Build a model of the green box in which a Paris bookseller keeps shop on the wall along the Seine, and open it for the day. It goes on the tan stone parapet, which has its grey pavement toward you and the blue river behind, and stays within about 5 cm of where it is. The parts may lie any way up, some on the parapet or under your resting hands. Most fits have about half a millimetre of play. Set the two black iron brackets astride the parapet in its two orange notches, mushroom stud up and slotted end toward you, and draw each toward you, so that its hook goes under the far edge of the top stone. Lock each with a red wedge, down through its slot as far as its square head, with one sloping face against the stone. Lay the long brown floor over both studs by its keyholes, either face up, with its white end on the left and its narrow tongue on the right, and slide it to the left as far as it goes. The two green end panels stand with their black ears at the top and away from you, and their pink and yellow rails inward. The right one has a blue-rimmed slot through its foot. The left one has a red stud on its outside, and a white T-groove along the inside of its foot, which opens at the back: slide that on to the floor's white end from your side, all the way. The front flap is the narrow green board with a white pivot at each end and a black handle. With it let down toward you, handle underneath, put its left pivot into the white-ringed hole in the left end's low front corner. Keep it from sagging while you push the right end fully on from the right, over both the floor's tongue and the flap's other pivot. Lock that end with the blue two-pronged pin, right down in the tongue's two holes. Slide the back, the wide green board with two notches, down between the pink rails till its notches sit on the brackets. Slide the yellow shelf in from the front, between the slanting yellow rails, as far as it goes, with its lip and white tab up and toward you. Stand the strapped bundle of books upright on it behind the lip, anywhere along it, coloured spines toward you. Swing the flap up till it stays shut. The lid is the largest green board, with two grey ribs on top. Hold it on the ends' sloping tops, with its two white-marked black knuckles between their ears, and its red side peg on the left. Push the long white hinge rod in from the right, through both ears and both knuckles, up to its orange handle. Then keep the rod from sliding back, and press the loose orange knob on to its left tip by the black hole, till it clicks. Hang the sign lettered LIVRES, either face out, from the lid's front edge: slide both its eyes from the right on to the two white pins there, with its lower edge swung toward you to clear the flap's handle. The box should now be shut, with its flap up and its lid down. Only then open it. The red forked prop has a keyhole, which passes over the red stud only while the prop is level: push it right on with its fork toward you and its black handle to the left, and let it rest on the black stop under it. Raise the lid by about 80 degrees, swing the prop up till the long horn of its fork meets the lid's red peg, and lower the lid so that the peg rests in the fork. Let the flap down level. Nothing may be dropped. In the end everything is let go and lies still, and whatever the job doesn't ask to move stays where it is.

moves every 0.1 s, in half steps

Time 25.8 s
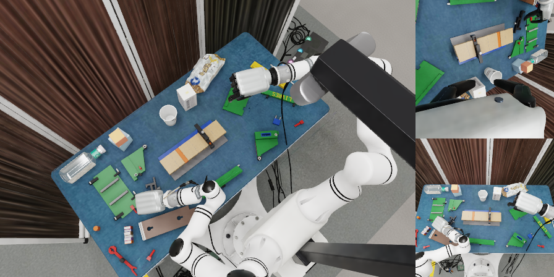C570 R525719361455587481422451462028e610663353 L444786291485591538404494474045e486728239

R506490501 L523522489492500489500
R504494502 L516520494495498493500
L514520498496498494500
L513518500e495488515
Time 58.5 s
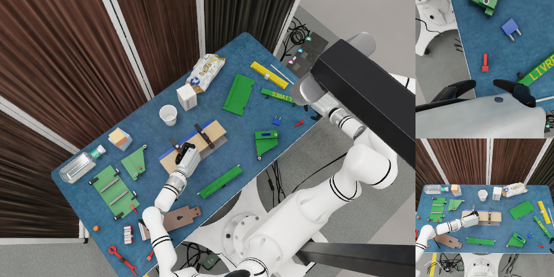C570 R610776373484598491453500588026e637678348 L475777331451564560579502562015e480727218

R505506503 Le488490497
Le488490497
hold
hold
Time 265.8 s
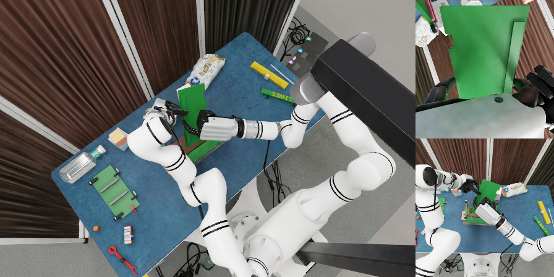C570 R493714343441544568419466452090e583671350 L484707345579557522443558558026e497684278

L504506500
L502502501500500500484
L502502501500500500484
L502502501500500500493
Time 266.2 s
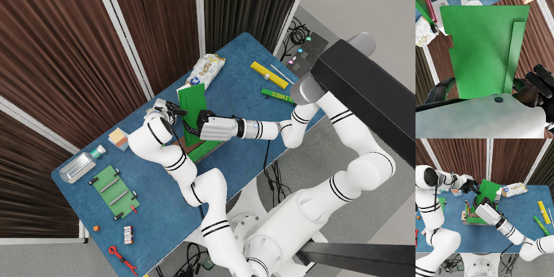C570 R493714343441544568419466452090e583671350 L484708345579557522443558558016e498684278

hold
hold
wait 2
L500500500500500500487
L500500500500500500487
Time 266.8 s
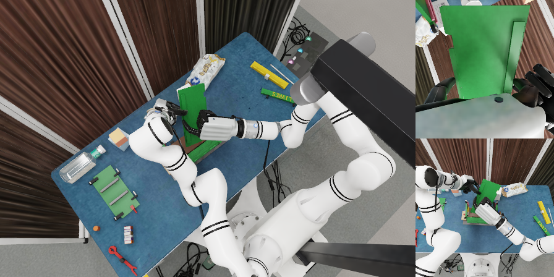C570 R493714343441544568419466452090e583671350 L484708345579557522443558558014e498684278

L500500500500500500492
L500500500500500500492
L500500500500500500492
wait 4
R500500500500500500519
R500500500500500500519
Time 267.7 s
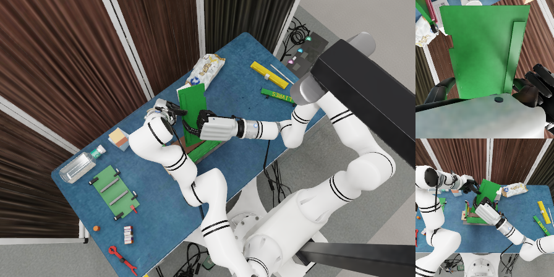C570 R493714343441544568419466452090e583671350 L484708345579557522443558558013e498684278

R500500500500500500516
R500500500501500498505
hold
hold
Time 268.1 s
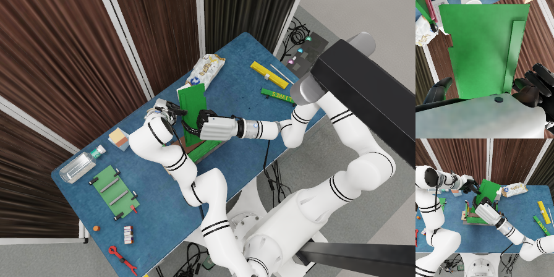C570 R493714343441544568419466452097e583671349 L484708345579557522443558558013e498685278

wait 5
R504496495 L494494508504498502492
R510494489 L490488517509496504492
R520484476 L480476533517492510492
R529478467 L474468545523488513492
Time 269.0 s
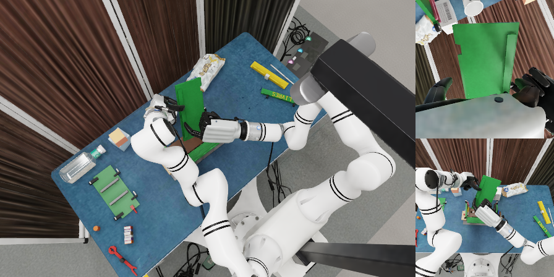C570 R496712340442544569419467452097e584670350 L481705349576558530438551560013e499686279

R543480476496502500496 L470464552524488514492
R552484489496506500500 L469464552524488514492
R556496522495510497492 L478474536517492510492
R555506542493512497493 L487484523510496507492
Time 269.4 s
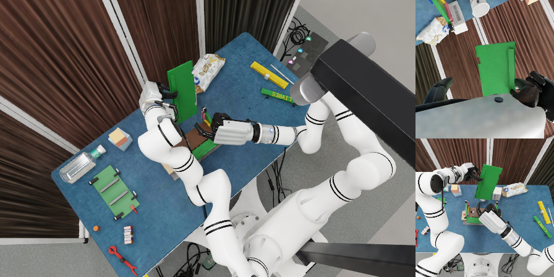C570 R506710340445546570416466456093e588668351 L476698358569558543430537561013e501688279

R548508547495512496500 L493492514506496505492
R545510546495510497494 L497496507
R548512552495512497494 L499500502
R547516554497514496500
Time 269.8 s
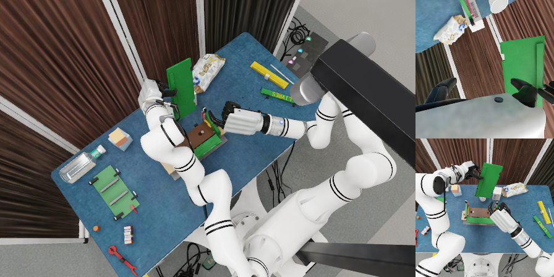C570 R514712348451549572413467463086e595666353 L475698359567559546428534561013e501689279

R532510535498508499500
R525510527496506498493
R524510529496506498493
R524512529498506499500
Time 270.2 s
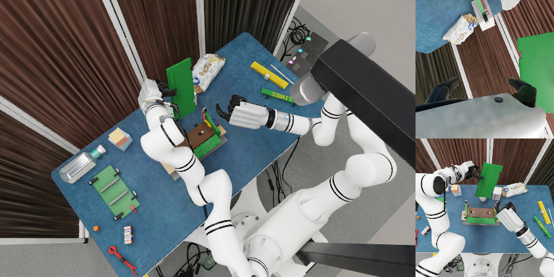C570 R520714355456552573411468469078e600666353 L475698359567559546428534561013e501689279

R520510523498506499500
R516508517
R513504515498504499500
R511504514
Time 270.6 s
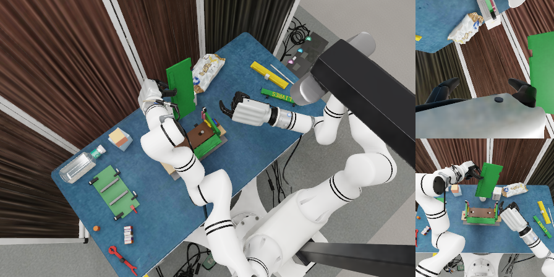C570 R523715358458552574410468471078e602666354 L475698359567559546428534561013e501689279

R512506512
R512506512498504499500
R512506512
R507502508
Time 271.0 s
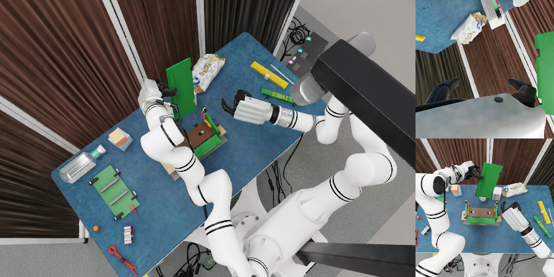C570 R525716361460553574409468473078e603666354 L475698359567559546428534561013e501689279

R503500504
R501500503
hold
R507510512498506499493 L497508507496502503492
R516520523496510498493 L493514514494504508492
